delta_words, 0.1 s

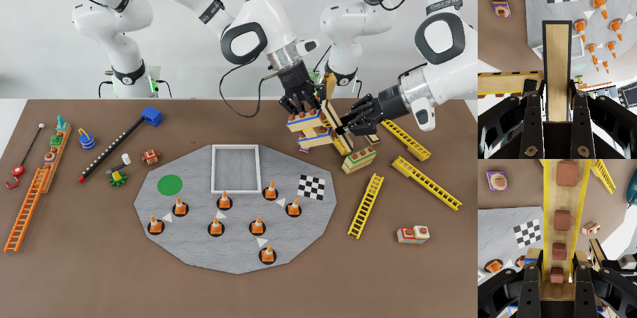R 228 687 643, 49 75 -44, 76 -62 -21, 33. L 282 647 584, -70 71 8, -25 -14 -96, 31. Camera 890, 3 81 59, 100 -3 0

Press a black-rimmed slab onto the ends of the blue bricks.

R close 33 L left 6 up 2 away 7 tipnear 4 ccw 6 tipleft 3 close 31
